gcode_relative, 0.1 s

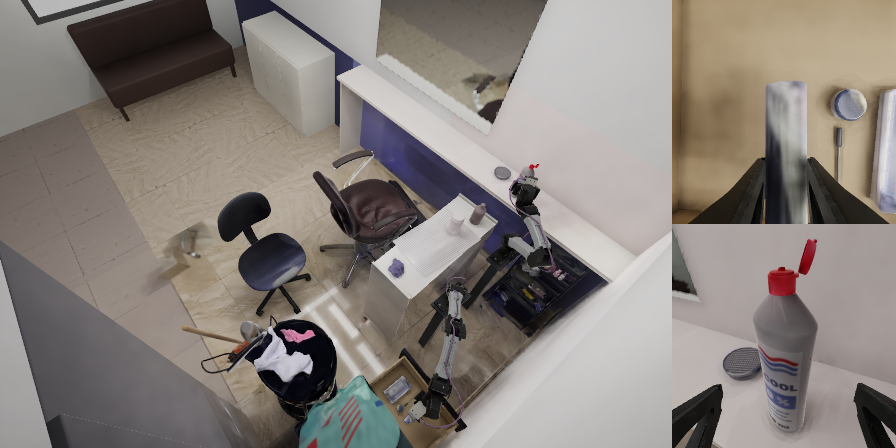R 161 -434 613, 43 -89 -15, -90 -43 -1, 88. L -295 748 255, -5 39 -92, 100 3 -4, 26. Camera -263 1209 2139, 45 -35 -82, -61 -79 0

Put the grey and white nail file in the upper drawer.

T1 G91 G1 X0.0 Y0.0 Z0.0 A0.0 B0.0 C0.0 S89.4
T2 G91 G1 X-5.0 Y-0.9 Z-16.0 A0.1 B-0.1 C1.0 S0.0
